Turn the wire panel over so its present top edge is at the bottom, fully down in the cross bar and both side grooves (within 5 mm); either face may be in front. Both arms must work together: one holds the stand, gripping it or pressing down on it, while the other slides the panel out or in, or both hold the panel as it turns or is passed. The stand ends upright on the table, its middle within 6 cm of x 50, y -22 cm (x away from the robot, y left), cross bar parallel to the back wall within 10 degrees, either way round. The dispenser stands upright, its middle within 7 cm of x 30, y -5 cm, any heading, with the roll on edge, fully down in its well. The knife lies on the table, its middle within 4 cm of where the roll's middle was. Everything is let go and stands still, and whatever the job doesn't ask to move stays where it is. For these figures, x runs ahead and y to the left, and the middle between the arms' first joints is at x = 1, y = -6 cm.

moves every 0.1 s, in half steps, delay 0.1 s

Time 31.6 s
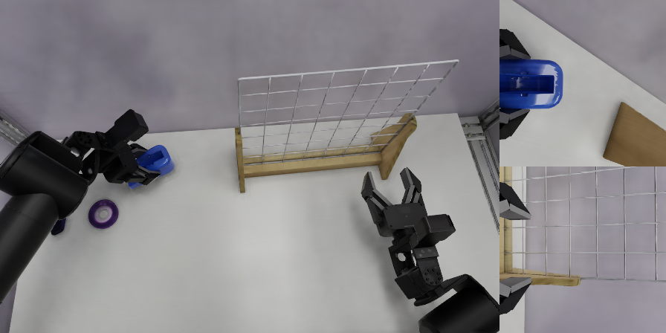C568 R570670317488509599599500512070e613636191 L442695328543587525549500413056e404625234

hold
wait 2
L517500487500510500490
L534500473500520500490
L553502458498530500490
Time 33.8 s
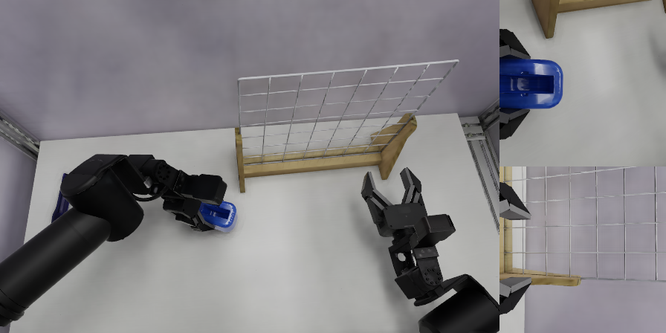C568 R570670317488509599599500512070e613636191 L482694297547587485469500405056e407627238

L548504463500524500490
L548504461500526500490
L553502458500532500490
L548502463498526499490
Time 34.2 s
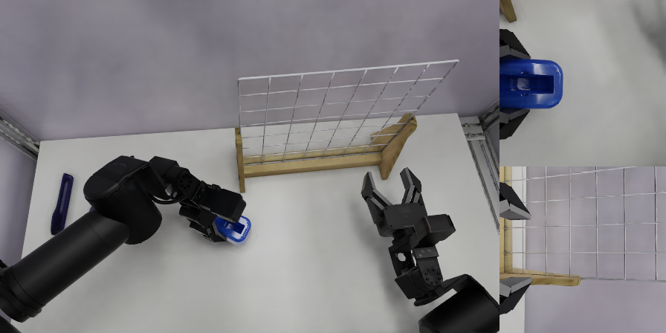C568 R570670317488509599599500512070e613636191 L492695289543587476450500413056e412630240

L538510472498522500490
L534520473500522502490
L529524476500516500490
L513526486498508500490
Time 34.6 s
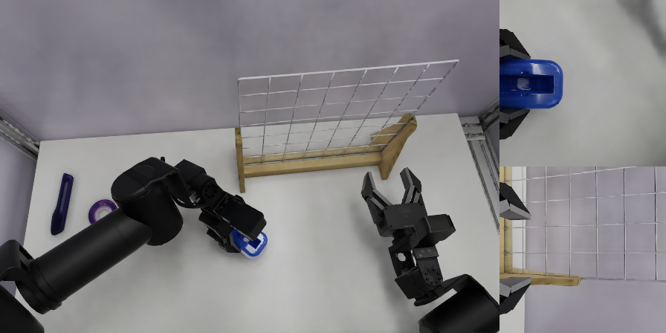C568 R570670317488509599599500512070e613636191 L499697284540587470439500421056e416631243

L501522496
L503514495
L503506495500500500524
L503504495500500500524
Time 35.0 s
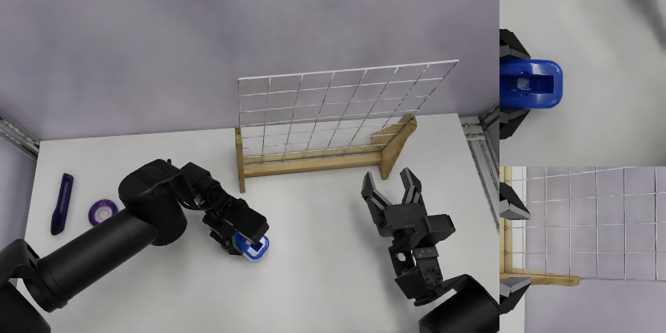C568 R570670317488509599599500512070e613636191 L499700284539587470439500421057e417632244

L503504495500502500522
L499506496498500500507
L499506496
L501504496
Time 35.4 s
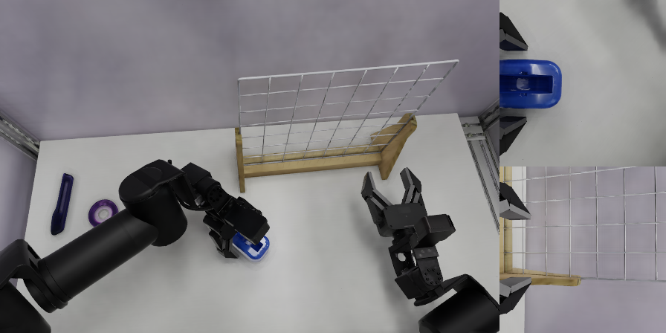C568 R570670317488509599599500512070e613636191 L499700284539587470439500421078e417632243

L501504496
L501504496
L501484496
L501462496
L500434500502502500505
L499418502502502500505
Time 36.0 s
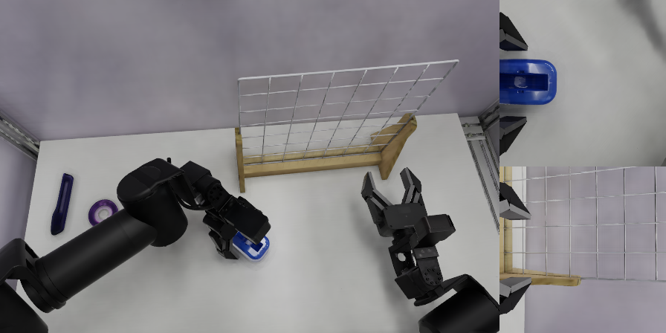C568 R570670317488509599599500512070e613636191 L499693283539586469438499421079e416631244

L499426502502500500506
L499444504e494494500
L500472502e500500498
L502492500
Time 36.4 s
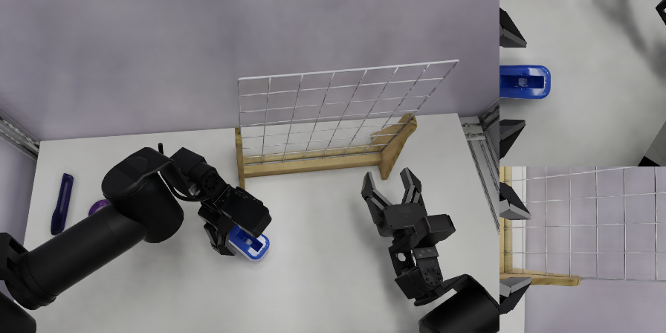C568 R570670317488509599599500512070e613636191 L499681284539587470438500421085e414628244

L501502496
L501502498
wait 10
L474502504499492504500
L451502508500482508500
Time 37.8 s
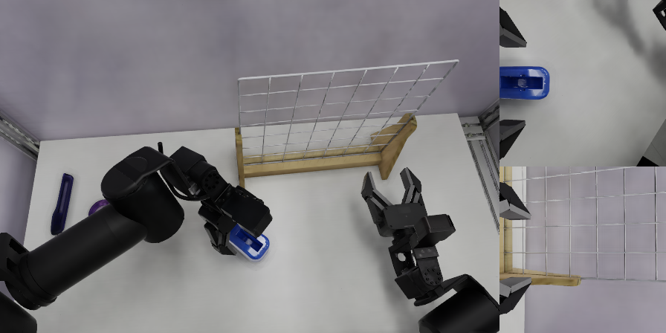C568 R570670317488509599599500512070e613636191 L498682284539587470440499420085e412628243

L434498515502474510500
L430496516503472512500
L439496513502478510500
L441496513502478510500
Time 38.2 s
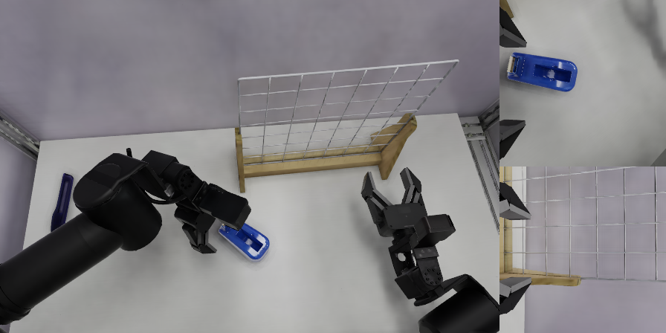C568 R570670317488509599599500512070e613636191 L485682286537590477455496411085e406625238

L434498515501474512500
L436498514501476510500
L436500516502476510500
L432502515503474512500
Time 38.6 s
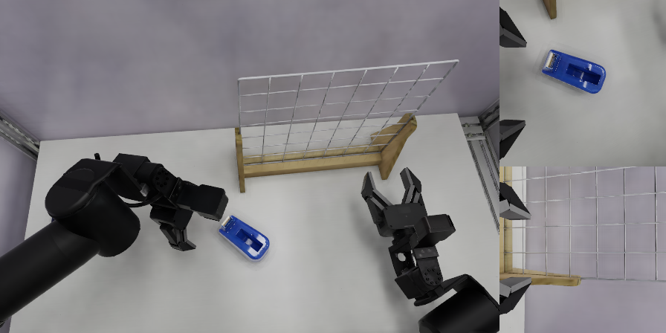C568 R570670317488509599599500512070e613636191 L472682289533593484472493404085e400621233

L437502514502478510500
L437504514502478510500
L432508515501474512500
L436506514501476512500
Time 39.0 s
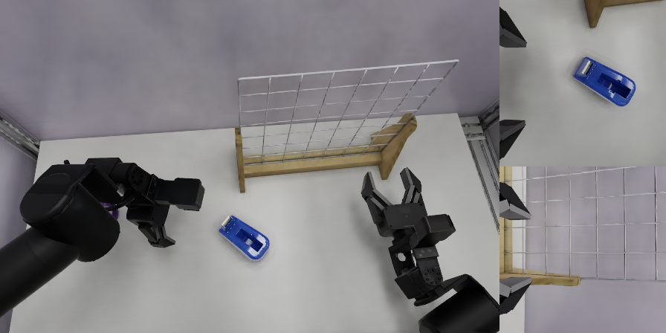C568 R570670317488509599599500512070e613636191 L459684292528595490490492401085e397619229

L436506514502476510500
L430510516503474512500e491498480
L433510513501474512500e494500483
L437510512501474510500
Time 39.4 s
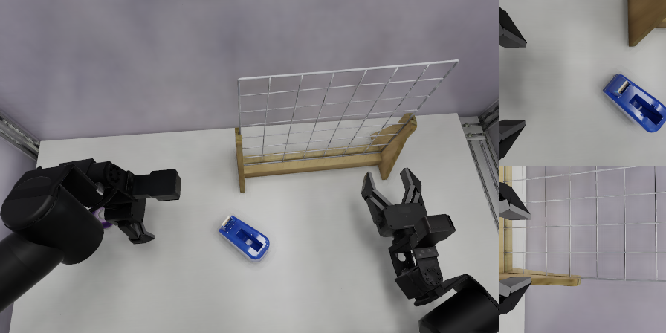C568 R570670317488509599599500512070e613636191 L446686294522597495508493401085e395617226

L428508516501474512500
L434508515501476510500
L434508515502476510500
L429508514501474512500
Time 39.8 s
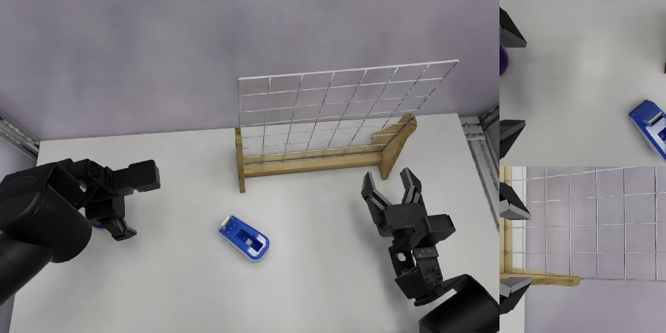C568 R570670317488509599599500512070e613636191 L433688297515599499525495403085e394616225

L433508513501476512500
L446506514502480510500
L454504514502482508500
L461502510501486506500
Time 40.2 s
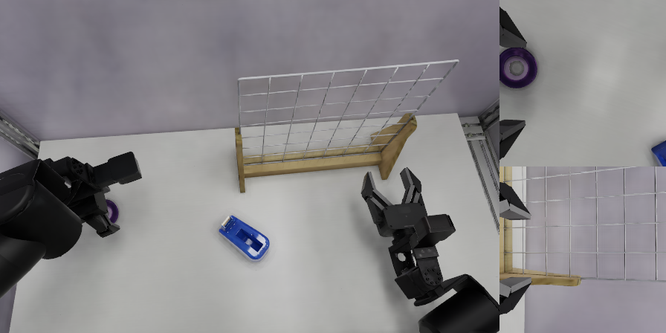C568 R570670317488509599599500512070e613636191 L422690299508600500540497408085e393616224

L471500509501490504500
L477500508501492504500
L481500507501494504500
L485498508502494501500
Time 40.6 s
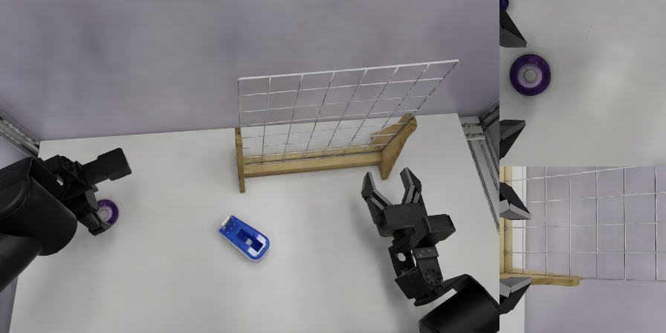C568 R570670317488509599599500512070e613636191 L417691300505600501545498411085e393616224

L485498506502494501500
L485500506500494502500
L483500504501494504500
L489498505
